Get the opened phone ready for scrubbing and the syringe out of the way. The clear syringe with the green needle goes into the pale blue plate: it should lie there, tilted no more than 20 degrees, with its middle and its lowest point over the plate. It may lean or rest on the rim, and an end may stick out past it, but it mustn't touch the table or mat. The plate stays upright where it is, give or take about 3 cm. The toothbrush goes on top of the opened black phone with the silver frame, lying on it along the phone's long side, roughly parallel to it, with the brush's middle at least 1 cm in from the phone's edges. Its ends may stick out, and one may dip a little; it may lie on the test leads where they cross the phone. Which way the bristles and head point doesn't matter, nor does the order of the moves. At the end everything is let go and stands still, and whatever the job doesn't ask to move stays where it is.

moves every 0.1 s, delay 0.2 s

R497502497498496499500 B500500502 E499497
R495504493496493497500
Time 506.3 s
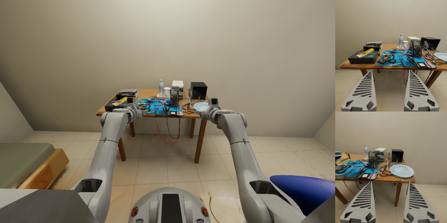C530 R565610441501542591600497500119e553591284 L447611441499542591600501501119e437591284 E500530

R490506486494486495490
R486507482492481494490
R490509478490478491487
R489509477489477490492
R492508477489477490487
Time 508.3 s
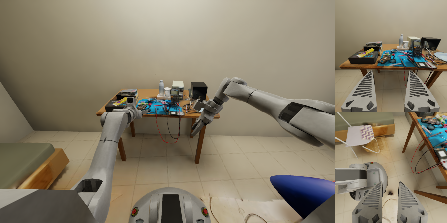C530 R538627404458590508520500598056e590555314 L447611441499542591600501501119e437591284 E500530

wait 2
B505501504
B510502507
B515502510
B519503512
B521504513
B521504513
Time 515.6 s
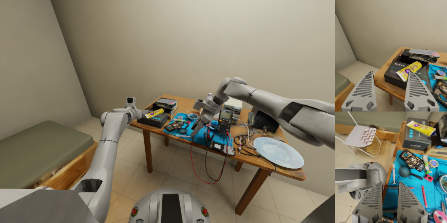C530 R539627404459591508519500598056e590555314 L447611441499542591600501501119e437591284 E500530

B512502506
B507501503
hold
hold
hold
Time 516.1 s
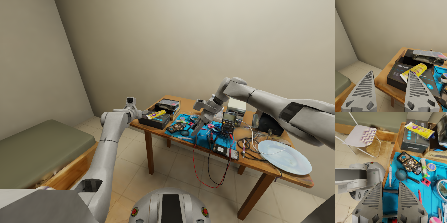C529 R540625406459591508520500598056e590554316 L449609444499542591600501501119e438590287 E500530

hold
R491504502500500500488
R482507503500500500488
R474512504500499500476
R472514504500499500482e486496507
R476512504500499500492e490494507
R485507507
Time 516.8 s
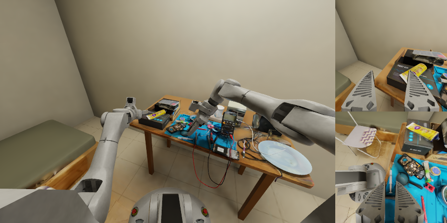C529 R533630407459591507519501598028e586555317 L449609444499542591600501501119e438590287 E500530

R489510505
R491513501
R493513499
R495511499e501499500
R496510499e503498500
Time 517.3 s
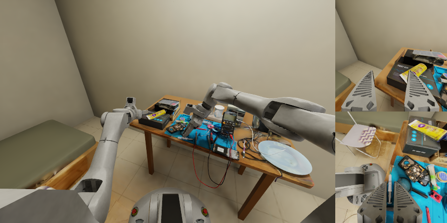C529 R527635409459591508519500598023e582554319 L449609444499542591600501501119e438590287 E500530

R498501504
R498502502
R496504501
R496504500
R496505499
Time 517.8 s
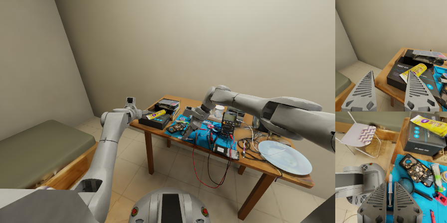C529 R527639409459591508519500598023e581554319 L449609444499542591600501501119e438590287 E500530

R497506499e503498500
R497504499500500501496e504496500
R498500501
R498500500500500501484
R498501499500500501486
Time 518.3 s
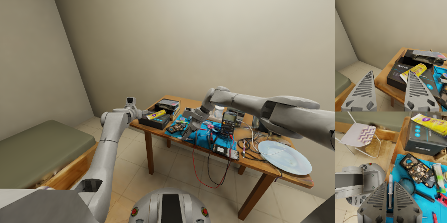C529 R526640409459591508519500598021e581553320 L449609444499542591600501501119e438590287 E500530

hold
hold
hold
hold
hold
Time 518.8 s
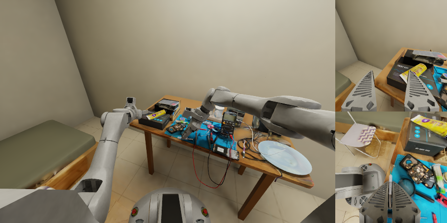C529 R526640409458591508519500598010e582553320 L449609444499542591600501501119e438590287 E500530

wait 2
R501490500
R501481499
R511465497
R520453496
R542458492500503500491
R557467487500505500491
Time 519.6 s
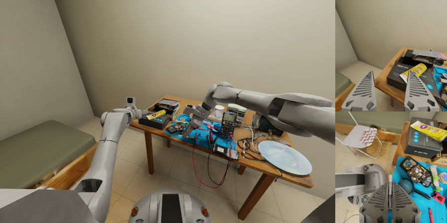C529 R527632407458590508518500598010e588550318 L449609444499542591600501501119e438590287 E500530

R569479482500510499491e556483470
R571485481500514499491e554484464
R573487483500518499491
R572488483500520499491
R571492481500520499491
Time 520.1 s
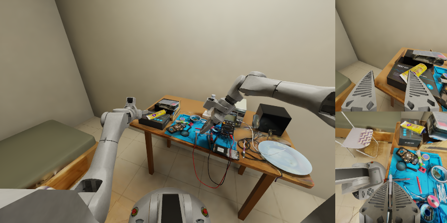C529 R555619399459590514532500595010e611542307 L449609444499542591600501501119e438590287 E500530

R571494481500521499491
R571495482499521499491
R571496481499521500491
R570495483500521500491
R571496483499521499491
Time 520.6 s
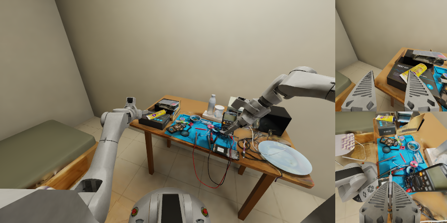C529 R588614391466590527563500578010e626538287 L449609444499542591600501501119e438590287 E500530

R571496484499520499491
R571496485499520499491
R572497485499520499491
R573514472496520500491e500519482
R582522465495518500491e500517483
